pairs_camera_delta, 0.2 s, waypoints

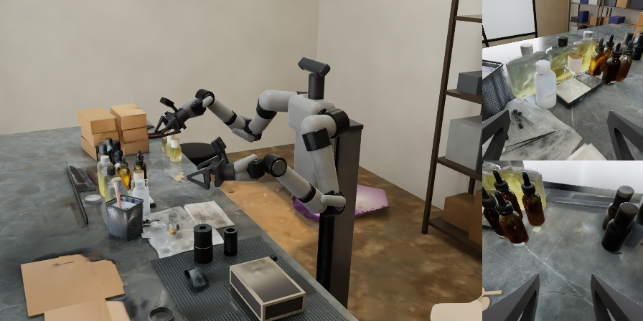R -322 -110 2104, -68 63 -37, -63 -24 74, 47. L -144 38 1666, -96 3 29, 27 -33 91, 88. Base. Camera 758, 0 -94 -34

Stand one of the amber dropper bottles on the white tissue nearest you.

R: position x=-10 y=+33 z=-62 rotation rx=-1.0 ry=-13.2 rz=-3.9 grip=+1 | L: position x=+90 y=+2 z=-63 rotation rx=-0.2 ry=+5.0 rz=+1.3 grip=+2 | base forward=+0 left=+0 turn_left=+0.0
